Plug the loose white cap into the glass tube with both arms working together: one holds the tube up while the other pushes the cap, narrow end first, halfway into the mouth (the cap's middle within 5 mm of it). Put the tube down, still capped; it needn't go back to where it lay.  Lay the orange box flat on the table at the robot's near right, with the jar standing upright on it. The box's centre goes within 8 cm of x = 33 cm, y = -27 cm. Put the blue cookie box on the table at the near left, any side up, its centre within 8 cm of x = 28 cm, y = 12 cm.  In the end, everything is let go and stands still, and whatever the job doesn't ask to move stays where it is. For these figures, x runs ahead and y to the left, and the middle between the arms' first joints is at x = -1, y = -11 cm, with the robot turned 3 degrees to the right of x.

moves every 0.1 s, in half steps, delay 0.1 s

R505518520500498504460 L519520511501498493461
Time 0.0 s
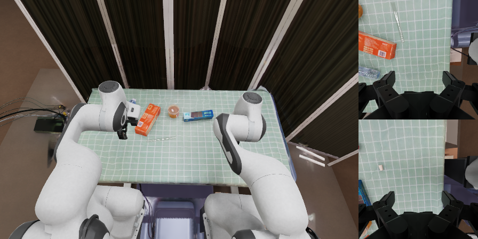C559 R566719358501600497493497400085e556630243 L437714367500600501492501400085e431631249

R513538540501496506460 L539542521500494487461
R517556558500494509460 L558562532499492480464
R514552549498494510463 L551560527499492483473
R514556553496494511472 L553568528498490481483
R513556560499492512481 L559570530499488479492
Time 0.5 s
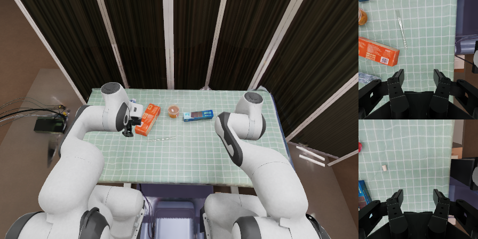C559 R568726364498600498495498400046e557627251 L443720371508600502495502400046e431629254

R513560569500492513490 L565576533500488476500
R509548556499494512500 L551562524499490483500
R510552557499494512500 L552564526499490483500
R510554562499492512500 L557566531499488480500
R511560570500490513500 L564574536500486476500
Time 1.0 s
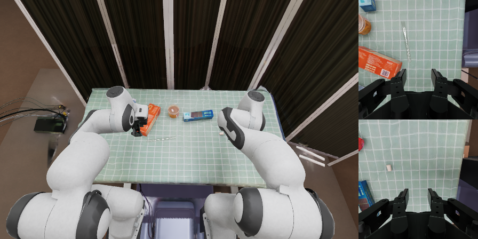C559 R571735374492600499498498400036e560624266 L453730376519598503500503400046e430625264

R510550557500492509500 L550562525498490481500
R511554559498494510500 L548566526499492483500
R511558564501492511500 L552568530499492480500
R512562572502492513500 L559574536500492478500
R512552557500494509500 L544562528500494482500
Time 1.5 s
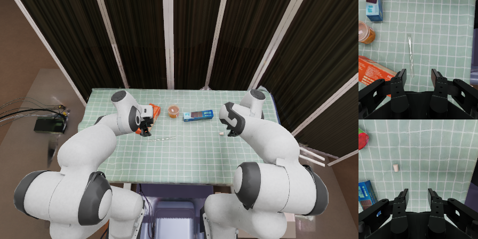C559 R574744383486599499502499400036e562623282 L463741381531595504507502400046e431623276

R515556559500494509500 L543566530499494485500
R515558564500492509500 L549566537500494482500
R514564571501490511500 L558572543501492479500
R512554558500492509500 L544560537501494484500
R512564554500494509500 L540572536500494487500
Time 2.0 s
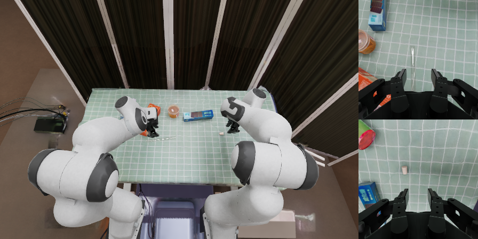C559 R577753393481598498505499400036e563626297 L473751385542590506512501401046e434623290

R513572551500494509500 L538578537500494487500
R513578549502494508500 L538584537501494484500
R513566540501494506500 L529574533501496488500
R513564532 L519572526
R511556523 L511566523
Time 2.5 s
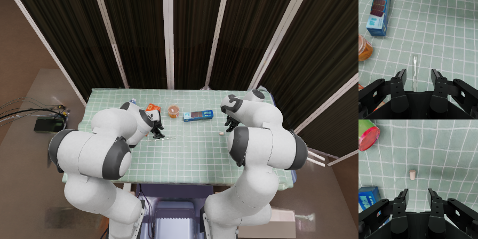C559 R578764399477597497508499400036e564631310 L479762389550586507516499401046e439626304

R509550518 L509558520
R504544513 L508554516
R502538513 L506546513
R501532511 L507540510
R501528511 L507536510
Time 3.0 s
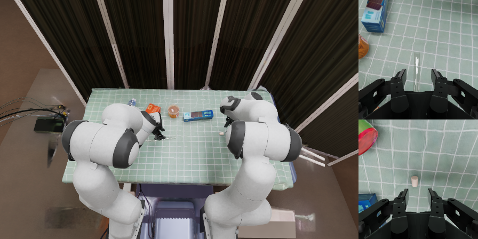C559 R579771401477597497509499400036e564634317 L479770390551586507516498401046e443628312

R503526510 L507534510
R503526510 L507532510
R502526508 L506532508
R502522508 L505528506
R499516507 L505522506
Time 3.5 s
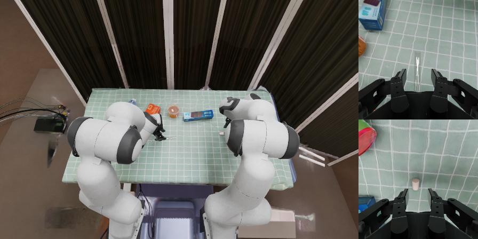C559 R579774401477597497509499400036e564636319 L480773391551586507516498401046e445630315

R499512507 L503516507
R499508507 L503512507
R501508506 L503512505
R501508506 L502512504
R502508504 L502512504
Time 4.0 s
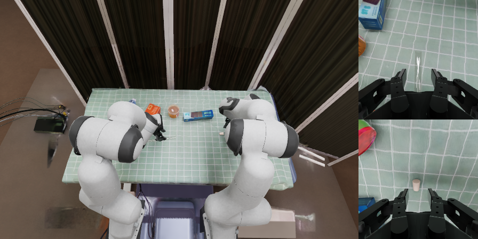C559 R579775402477597497509499400036e564636320 L480774391551586508516499401046e445631316

R501506502 L501508502
L501504502
hold
hold
hold
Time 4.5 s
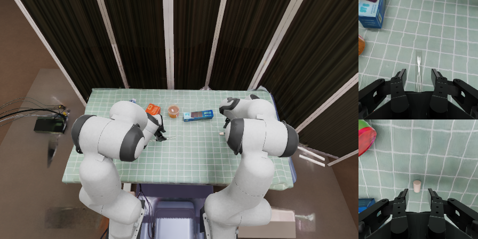C559 R579776402476597498509500400036e565637321 L480776392550586508516500401046e446632318

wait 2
R498516501500504500500 L500516500
R497532504500508500500 L501534502500504500500
R497544504500508500500 L501548502
R498550501 L501554502
R500546500 L500552504
R500530500 L500536504
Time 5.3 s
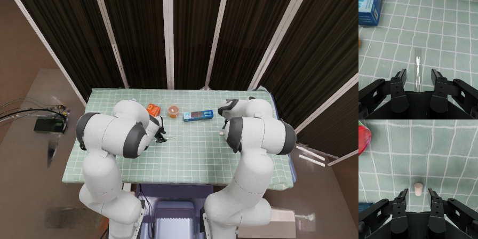C559 R578782402476597499505500400036e565639324 L481782391550586507514500401046e448634322

R502522504 L499528507
R502518504 L499522507
R502518504 L499520507
R502520504 L498522505
R501520502 L498522505
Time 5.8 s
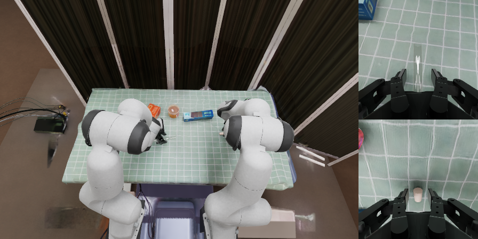C559 R579786402476597499505500400036e565641327 L481786391550586507514500401046e450636326

R501520502 L496522506
R501514502 L496516506
R501510502 L496510506
R502504504 L496504506
R500502504 L496502506
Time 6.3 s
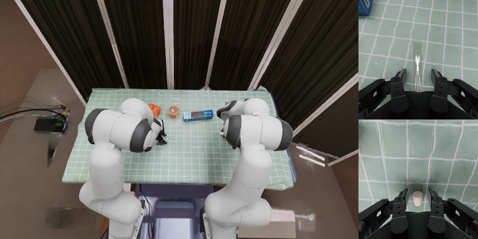C559 R579788402476597499505500400036e566642328 L481789391550587507514500401046e451638328

L495500504
hold
hold
hold
hold
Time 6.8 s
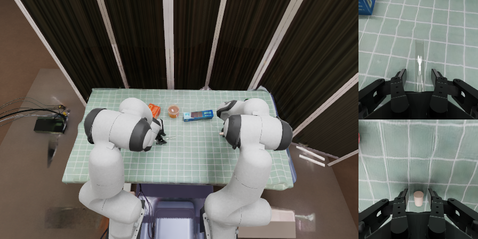C559 R579788403476597499505500400036e566643328 L480789392550586507514500401046e450638328

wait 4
L501496497
L500492496500498500500
L500492496
L500492496
L500492496
L500492496
L500492496
L500492496
L500494496
L500494496
L500496496
L500498496
hold
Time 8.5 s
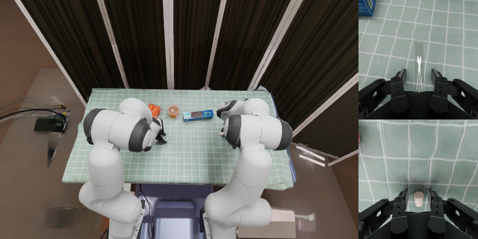C559 R579788403476597499505500400036e566643329 L480788391550586508515500401046e450638328

hold
hold
hold
hold
R499500498500500500464 L501500502500500500460
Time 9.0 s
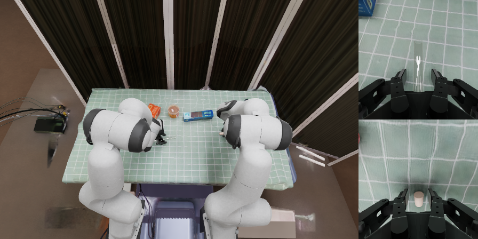C559 R579788403476597499505500400036e566643329 L481788391550586508515500401046e450637327

R500500500500500500464 L501500502500500500460
R499500498500500500467 L499500503500500500460
R499500498500500500476 L499500503500500500467
R499500498500500500482 L499500503500500500476
R499500498500500500482 L498502501500500500481
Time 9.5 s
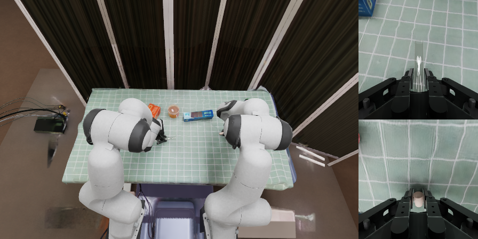C559 R579788403476597499505500400018e566642328 L481788391550586508515500401019e449637326

R499500498500500500482 L498502501500500500481
L498502501500500500481
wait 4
R499454498 L498456501
R499410498 L498412501
R488368493 L496370502
R475340481 L493342499
R452356465495510498490 L489360492501510497490
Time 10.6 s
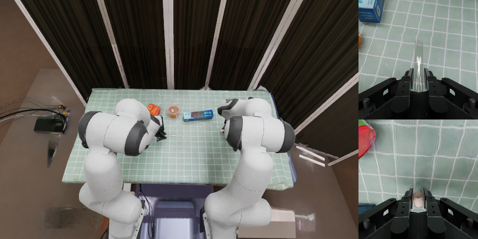C559 R578777406476597501506503400018e565638322 L480776395548587509516501401019e447633320

R430386451491520495490 L485392483498522496490
R422420444490526494490 L483428479496528495490
R413454439488530494490 L478460482495532498490
R412474440490530494490 L473480491493534499490
R411484443491532491490 L472488498493536499490
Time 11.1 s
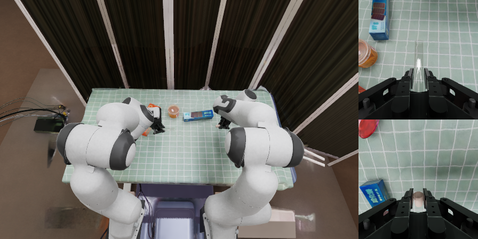C559 R564762401477597502494500400018e561630308 L478761394550587502502502400019e440627309

R439490456494524492490 L479492503495528498490
R436490460496524491490 L477496509496530497490
R435490462496526491490 L475504512497534499490
R423490459496530491490 L469508515497540499490
R440490467497524493490 L473508513497530499490
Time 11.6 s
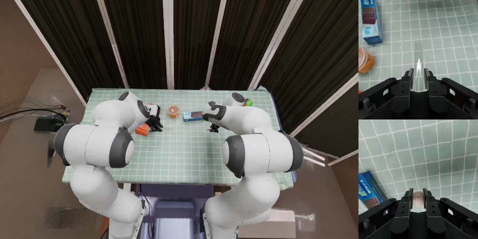C559 R550762395480598502479498402018e558627303 L474759395549587494486501401019e439628310

R436490464498524492490 L472510516497532499490
R434488463498526492490 L471510514496534497490
R423490459497530490490 L469508515496540497490
R440490467498522492490 L473508513495532498490
R435490467498522492490 L471508514496532500490
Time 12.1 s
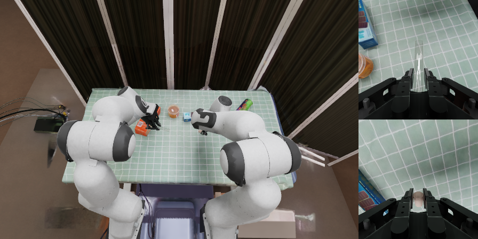C559 R536762391483599503466497406018e555626299 L471759398548587486470501405019e440629314

R434490465498526492490 L468508513496536500490
R425490463498530492490 L467506514497540499490
R441490469499524494490 L470506512496532497490
R438490468499524494490 L468506513495532498490
R435490467498526492490 L466508512495534498490
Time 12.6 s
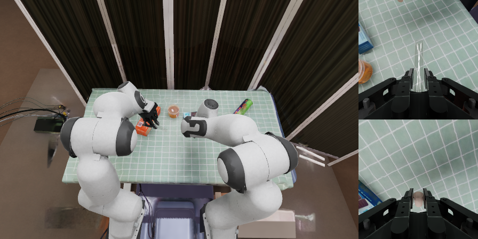C559 R523762386486599503455497411018e552626297 L467759400545587479455501411019e440631319

R425490465498530492490 L462508514496538500490
R441490470498522492490 L468508513496530500490
R437492470499524494490 L467508514495532498490
R435492471498526492490 L466506512495536498490
R425492467500530491490 L460506513495540498490
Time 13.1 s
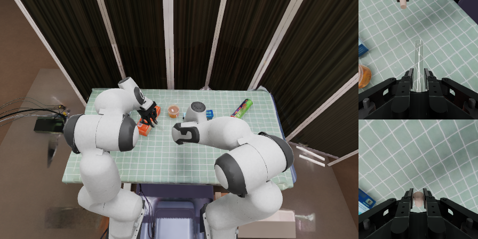C559 R511762381489599503443496418018e550626295 L464760402540587471440501420019e440633323

R441492475501522493490 L466506512496530500490
R434492478501524493490 L466506512496532500490
R431492480499526494490 L463506511495534498490
R419494479498530492490 L460506513493538499490
R438496485498524492490 L465506510493530499490
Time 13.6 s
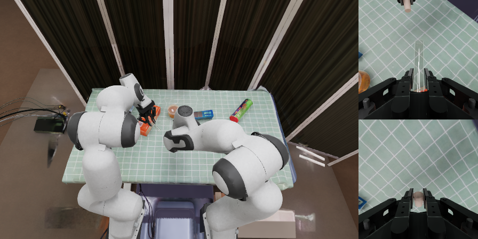C559 R498761376492600504432498426018e547626295 L460760404534587465427501432019e440636327

R432498497497524493490 L472506507493522499490
R431500509496524491490 L479506503495514498490
R426502518496524491490 L482504500495510498490
R437502517494520492490 L483504497495508498490
R447504523494514492490 L482502495495508498490
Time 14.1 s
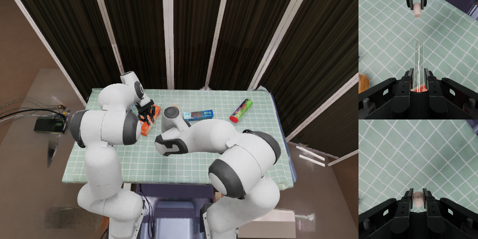C559 R484760375494600505424499435018e544627298 L459760406532587463423501436019e441637330

R460504528494510492490 L483502497496506500490
R468504531496508491490 L491502500
R473504531497506493490
R476504525497506493490 L504502500
R482502522498506492490 L504500500
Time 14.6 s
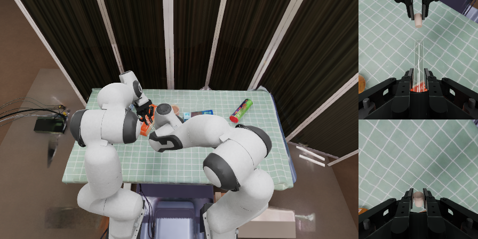C559 R478760380494600504423498436018e541629303 L456760405531586460421500438019e440638331

R487502519497506490490
R489502519497504490490
R489500519498504492490
R491500518498506492490
R495502513498506492490
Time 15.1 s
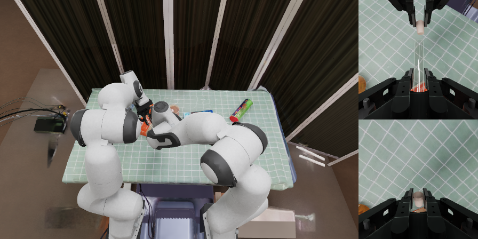C559 R475761382494600504423498436018e540631305 L457761406531586460421500439019e440638331

R500502509497506490490
R503502505497504490490
R504500505498504492490
R504500505498504492490
R504500505498504492490
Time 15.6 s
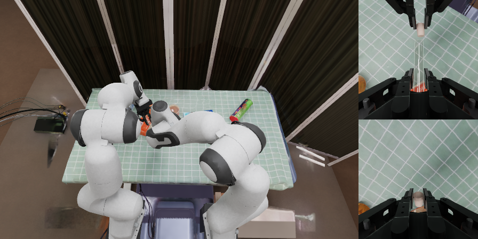C559 R474761383494600504423498436018e539631306 L456761406531586460421500439019e440638331

R504500505498504492490
R503500505498504496490
hold
hold
hold
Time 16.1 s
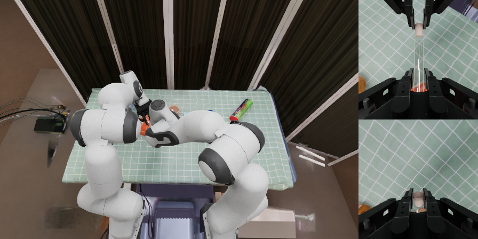C559 R475761384497600503422500438018e539632307 L456761406531586460421500439019e440638331

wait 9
R495498503
R493496508
R492496511
R489496514
R487498515
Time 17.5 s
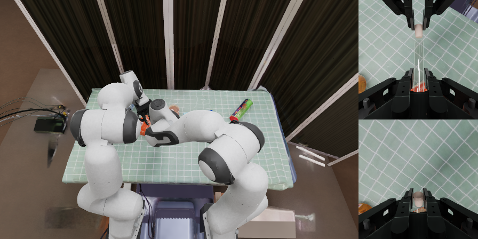C559 R474760385497600504421500438018e538632307 L457760406531586460421500438019e440638331

R488502512
R490504511
R489506510
R493506508
R493504508
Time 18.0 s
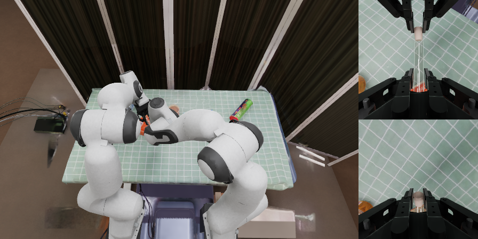C559 R473760386497600504421500438018e538632308 L456760405531586460421500438019e440638331

R496504506
R495504504
R497504504
R497504504
R497504504
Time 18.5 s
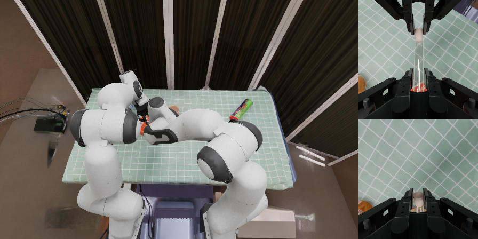C559 R473760386497600503421500438018e538633309 L456760405531586460421500438019e440638331

R497502504
hold
hold
hold
R501498502
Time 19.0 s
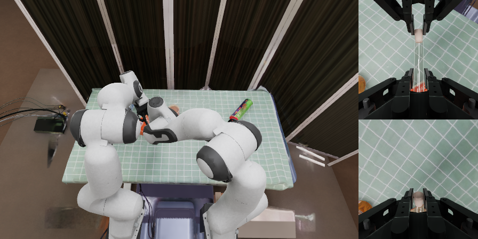C559 R472760387497600503422499438018e537633309 L456760405531586460421500438019e440638331

R501496502
R501494502
R499492503
R499490503
R499488503
R500488504
R498486505
R498486505
R498486505
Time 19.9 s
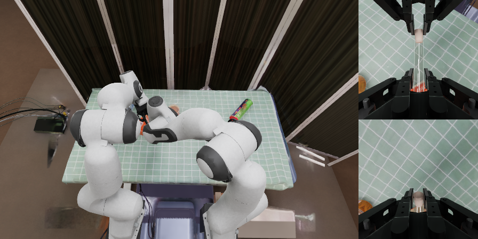C559 R472759387497600503421500438018e537633309 L457760405531586460421500438019e440638331

R501490502
R501490502
R501490502
R501490502
R501490502
R501490502
R501490502
R500492500
R500492500
R500492500
R500492500
R500492500
R497494504
R495496504 L499504498
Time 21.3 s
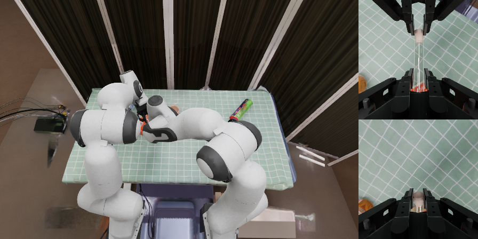C559 R472758388497600503421500438018e538633309 L457760406531586460421500438019e440638330

R495500507503500501490 L499504498
R493502508506500504490 L501506497
R491504509510500506490 L501506497
R492506511513500509490 L501506497
R490508511518500514490 L501506497
R492510511520500515490 L503506496
R494508512520500515490 L506506495
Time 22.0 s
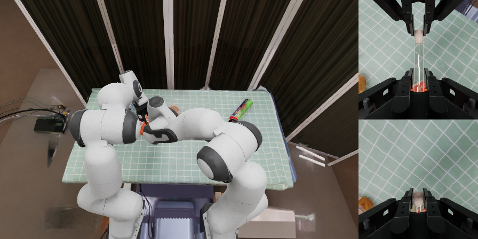C559 R471759389493600507422499438018e538633308 L456760406531587461422500438019e440638330

R497510508520500515490 L506504495
R498510505519500513490 L506504495
R500512504519500511490 L506504495
R500512504516500510490 L506504495
R498512505516500510490 L506504495
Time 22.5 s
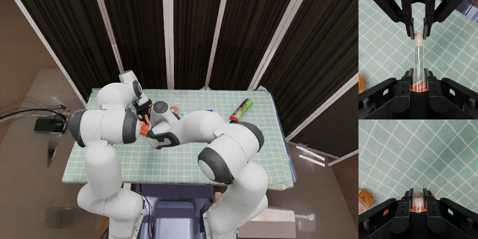C559 R470759390487598516422499438018e538632307 L456760406531587461422500438019e440638330

R498512505513500509490 L506504495
R497510508512502507490 L506504495
R498510505510502506490 L506502495
R498508505509502505490 L506502495
R498508505507500505490 L508502494
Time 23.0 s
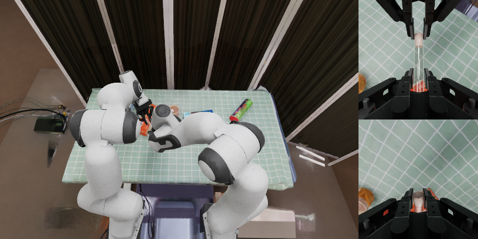C559 R470759390484597519422500438018e539632307 L456760406531587461422500438019e440638331

R498508505506500504490 L508502494
R498508505506500504490 L508502494
R498508505506500504490 L508502494
R498508505506500504490 L508502494
R498508505506500504490 L508502494
R499508503506500504540 L508502494
R502508499506500504540 L508502494
